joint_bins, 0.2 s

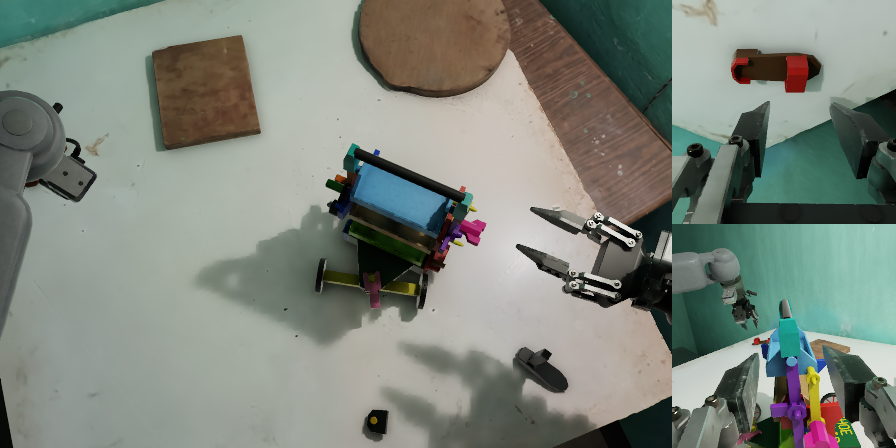R joints -43 17 -16 111 63 19 -31, 426 -70 252, 38 93 0, 93 -38 1, 48. L joints 21 -30 4 -78 54 -21 78, 543 621 92, 28 43 -86, -89 44 -7, 44. Camera 183 140 922, 33 2 -94, 6 -100 0

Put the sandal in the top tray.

128 128 128 128 128 128 128 138 128 129 128 128 128 128 128 128
